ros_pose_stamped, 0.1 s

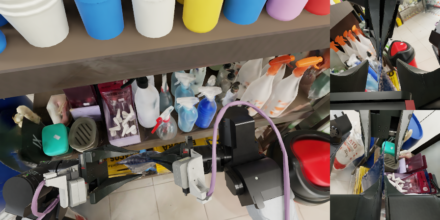R 172 -8 318, -11 98 -18, 80 19 57, 2. L 154 36 326, 9 -98 18, -87 -16 -47, 49. Camera 20 -30 816, 49 1 -87, 6 -100 2
right_pose: {position: {x: 0.1721, y: -0.0075, z: 0.3180}, orientation: {x: -0.314, y: -0.700, z: -0.552, w: 0.328}}
right_gripper: {position: 0.0019}
left_pose: {position: {x: 0.1543, y: 0.0365, z: 0.3256}, orientation: {x: 0.354, y: -0.536, z: 0.675, w: 0.363}}
left_gripper: {position: 0.0486}

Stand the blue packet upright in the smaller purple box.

right_pose: {position: {x: 0.1720, y: -0.0075, z: 0.3180}, orientation: {x: -0.314, y: -0.700, z: -0.552, w: 0.328}}
right_gripper: {position: 0.0000}
left_pose: {position: {x: 0.1543, y: 0.0365, z: 0.3254}, orientation: {x: 0.354, y: -0.536, z: 0.675, w: 0.363}}
left_gripper: {position: 0.0084}
